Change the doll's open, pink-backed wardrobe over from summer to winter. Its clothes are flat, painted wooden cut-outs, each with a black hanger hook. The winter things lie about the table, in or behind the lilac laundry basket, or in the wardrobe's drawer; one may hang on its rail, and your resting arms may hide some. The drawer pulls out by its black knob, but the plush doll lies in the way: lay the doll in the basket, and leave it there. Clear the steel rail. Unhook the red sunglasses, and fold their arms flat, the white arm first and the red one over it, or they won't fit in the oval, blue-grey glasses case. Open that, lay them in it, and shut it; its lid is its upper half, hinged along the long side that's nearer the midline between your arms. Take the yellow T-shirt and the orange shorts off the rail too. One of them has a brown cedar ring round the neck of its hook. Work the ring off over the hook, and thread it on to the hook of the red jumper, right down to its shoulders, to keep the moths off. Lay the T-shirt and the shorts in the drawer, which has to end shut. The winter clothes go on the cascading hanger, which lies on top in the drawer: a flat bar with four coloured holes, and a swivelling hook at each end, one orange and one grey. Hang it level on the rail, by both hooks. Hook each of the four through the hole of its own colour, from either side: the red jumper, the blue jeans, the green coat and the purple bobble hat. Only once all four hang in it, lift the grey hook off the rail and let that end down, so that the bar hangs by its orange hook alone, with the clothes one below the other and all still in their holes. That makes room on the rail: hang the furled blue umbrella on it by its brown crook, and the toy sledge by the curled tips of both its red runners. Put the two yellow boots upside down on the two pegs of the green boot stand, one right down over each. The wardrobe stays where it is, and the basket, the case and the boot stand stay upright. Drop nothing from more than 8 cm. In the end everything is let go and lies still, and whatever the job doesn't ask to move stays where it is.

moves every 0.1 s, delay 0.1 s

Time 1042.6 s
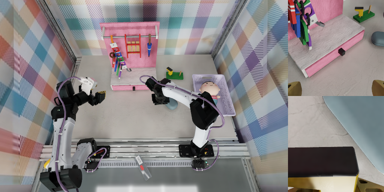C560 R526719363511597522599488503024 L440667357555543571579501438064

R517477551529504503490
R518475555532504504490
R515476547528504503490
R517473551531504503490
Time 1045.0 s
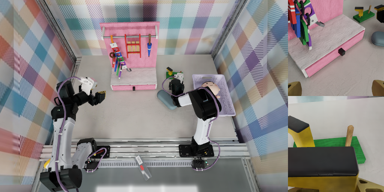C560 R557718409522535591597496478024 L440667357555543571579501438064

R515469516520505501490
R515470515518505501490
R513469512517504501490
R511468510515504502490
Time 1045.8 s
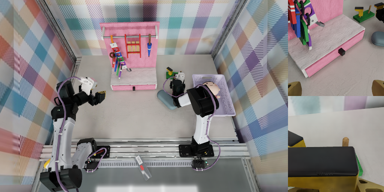C560 R559716411523528593597497477024 L440667357555543571579501438064

R509474507512504501490
R509474507512504501490
R508474507511503502490
R508475507511503502490
R508475507511503502490
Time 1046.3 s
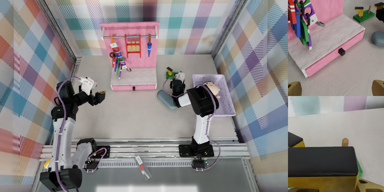C560 R559716412524527593597497476024 L440667357555543571579501438064

R508475507511503502490
R508475507511503502490
R508475507511503502490
R507476507511503502490
R505478506510502501490
R502482505508502501490
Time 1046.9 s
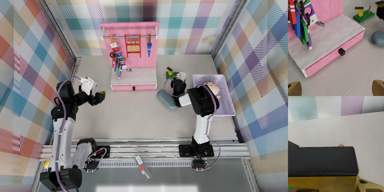C560 R561714412525524594597498475024 L440667357555543571579501438064

R501485504506501501490
R500487503505501501490
R500488503505501501490
R500488503505501501490
R500488503505500501490
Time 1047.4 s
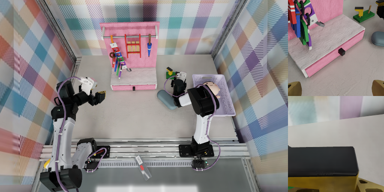C560 R561713412526522594596499474024 L440667357555543571579501438064

R499488503505500501490
R499488504505500501490
R499488503505500501490
R499488503505500501490
R499488504505500501490
R499488504505500501490
R499488504505500501490
R499488503505500501490
R499488503505500501490
R499489503505500501490
R499490503504500501490
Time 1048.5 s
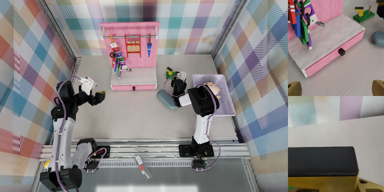C560 R561712413526522594596499474024 L440667357555543571579501438064

R499491503504500501490
R499491503503500501490
R500491503503500501490
R504490514503502501490
R508489526504503501490
R511488537503505501490
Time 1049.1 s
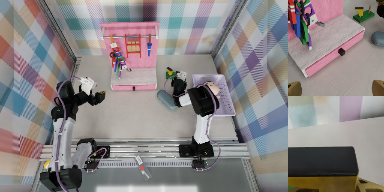C560 R562710415527519594596500472024 L440667357555543571579501438064

R512493538501505501490
R508498526499503500490
R506503520497502500490
R505505518497502500490
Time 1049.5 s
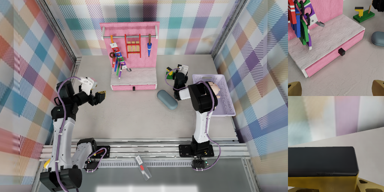C560 R566708425531517594595502468024 L440667357555543571579501438064

R505504520497502500490
R505503518
R503503512
R501506507
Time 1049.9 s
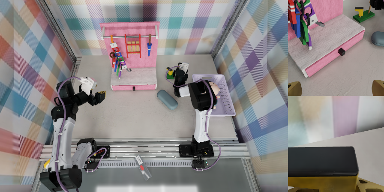C560 R567708429533517593594501466024 L440667357555543571579501438064

R499509505497500500490
R499511505
R499510505
R499509505498500500490
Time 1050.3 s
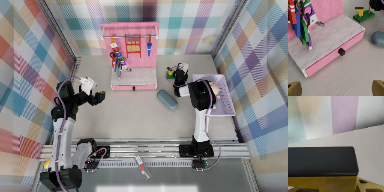C560 R568711429533519592594500466024 L440667357555543571579501438064

R499505506
R499501506
R499499506
R499498505
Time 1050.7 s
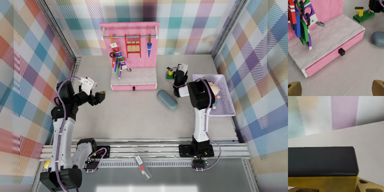C560 R567713429533521592594499466024 L440667357555543571579501438064

R499499505
R499500504
R499501503
R499501503
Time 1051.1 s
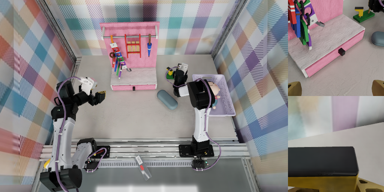C560 R567713430533520592594500466024 L440667357555543571579501438064

R499500503
R499500503
R499500503
R499500503
R499500502
R499501502
R500502501
hold
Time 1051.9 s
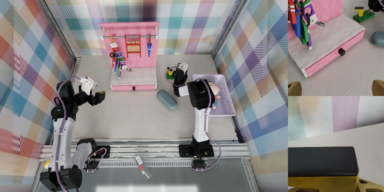C560 R567712431533520592594499466024 L440667357555543571579501438064

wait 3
R500503500499500500490
R500506500
R500509500498500500490
R500510500
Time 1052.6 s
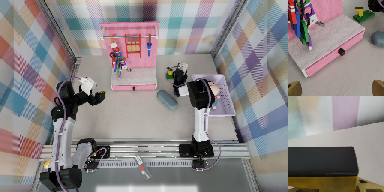C560 R567714431533522592594499466024 L440667357555543571579501438064

R499507501
R499506501499500500490
R500505501
R500505500499500500490
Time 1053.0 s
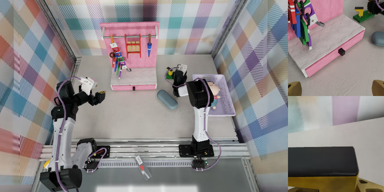C560 R567717431533523591594498466024 L440667357555543571579501438064

R500507500
R500507500499500500490
R500506500
R499506500499500500490
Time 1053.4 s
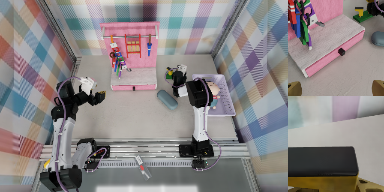C560 R567720431534525591594497466024 L440667357555543571579501438064

R499506501
R499506501499500500490
R499507500
R500507500499500500490
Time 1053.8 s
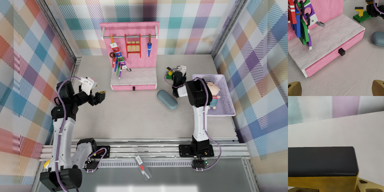C560 R567722431534526591594496466024 L440667357555543571579501438064

R500506500
R499506500499500500490
R499506501
R500505501499500500490
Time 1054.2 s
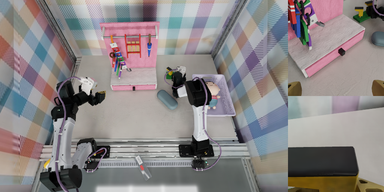C560 R567724431534527590594495466024 L440667357555543571579501438064

R500507500
R499508500498500500490
R499508500
R499505500
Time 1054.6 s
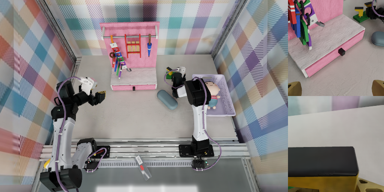C560 R567726431534528590594494466024 L440667357555543571579501438064

R499503500
R499502500
R499502500
R499502500
R499502499
R499502499
R499502499
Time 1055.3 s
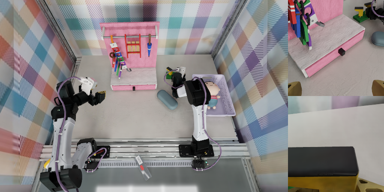C560 R567727431534529590594494466024 L440667357555543571579501438064

hold
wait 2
R499501500500500500514
R499500500500500500512
R499500500500500500510
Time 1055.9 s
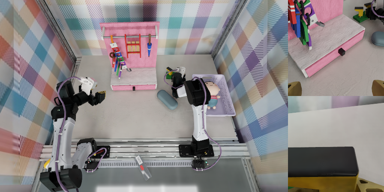C560 R567727431534529589594494466030 L440667357555543571579501438064

hold
R498500498
R498499497
R495495487499498500500
R492491478498497500500
R486478462497493500500
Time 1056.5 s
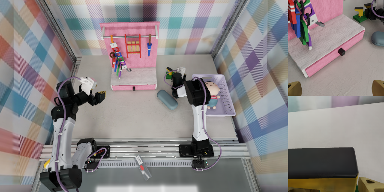C560 R568728429534530589594494466035 L440667357555543571579501438064

R478460452498490500500
R469448449501483501500
R465443452505477503500
R465448452505473503500
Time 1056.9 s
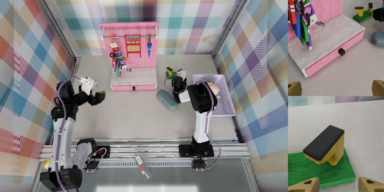C560 R562717414524532592597495477035 L440667357555543571579501438064

R465454450504471502500
R465452451504470502540
R465451451504469502540
R470450453503468501539
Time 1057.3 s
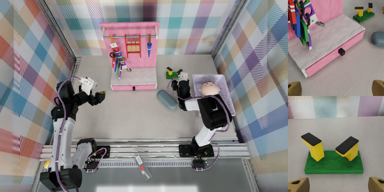C560 R556703402503528596600499497064 L440667357555543571579501438064

R475454452502468500520
R481456453501468499510
R488460454500468498500
R491461455499468497500
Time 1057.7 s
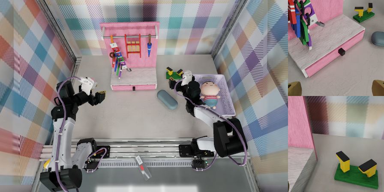C560 R550683390477519595597502523092 L440667357555543571579501438064

R490456457499466498500
R489446458502465499500
R488442455503465499500
R485463462502472499500
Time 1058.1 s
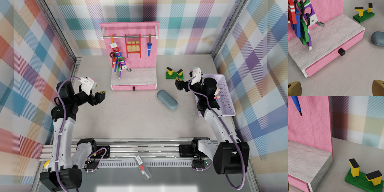C560 R553667381455518588589501546092 L440667357555543571579501438064

R482484470500479499500
R483500478498485499500
R488502484499490499500
R492497488501493499500
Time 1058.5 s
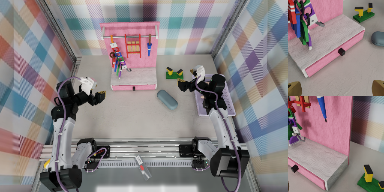C560 R550661376441518579580502560092 L440667357555543571579501438064

R494494490503495499500
R495494491503496499500
R496493492503496499500
R496493492503496499500
R496493492503496499500
R496493492504496499500
R496493492504496499500
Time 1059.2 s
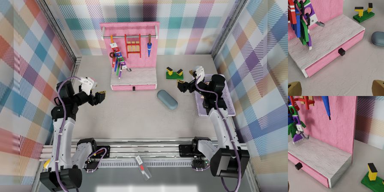C560 R549662375439519577579503561092 L440667357555543571579501438064

R497493493503497499500
R498493493503498499500
R498493494503498499500
R498493494503498499500
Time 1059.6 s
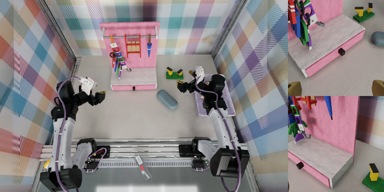C560 R549662374438519576578503562092 L440667357555543571579501438064

R498493494503498499500
R498493494503498499500
R498492494504498499500
R498492494504498499500
R498493494503498499500
R499494495503499500500
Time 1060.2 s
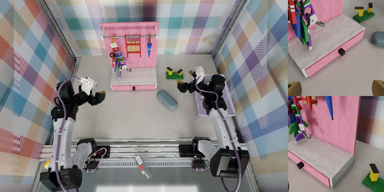C560 R549661374438519576578502563092 L440667357555543571579501438064

R499494495
R499494496
R499494496
R499495496
R499495496
R499495496
R499495496
R499495496
R499496497
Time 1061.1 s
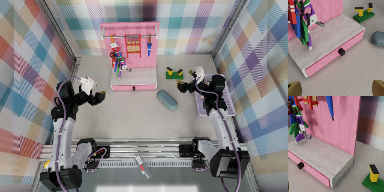C560 R549661374438518576578501563092 L440667357555543571579501438064

R499498498
hold
hold
hold
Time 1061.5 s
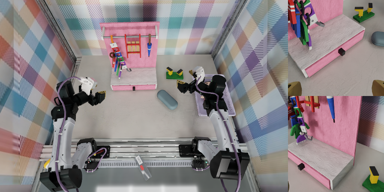C560 R549660373438517576577500563092 L440667357555543571579501438064

hold
hold
hold
hold
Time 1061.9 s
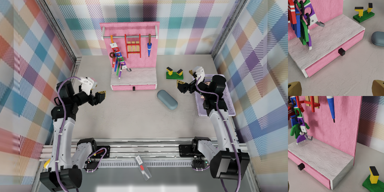C560 R549660373437517576577500563092 L440667357555543571579501438064

done
